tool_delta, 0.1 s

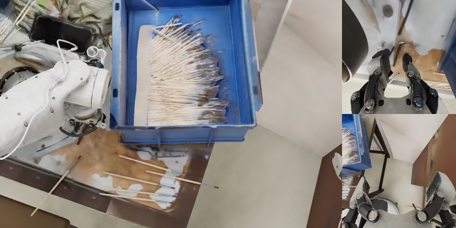R 346 718 173, 16 60 78, 98 -1 -19, 120. L -208 985 331, -14 99 2, 98 14 -15, 22. Camera 1008, 0 94 34, 100 0 0

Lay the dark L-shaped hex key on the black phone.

L500501506500500500499
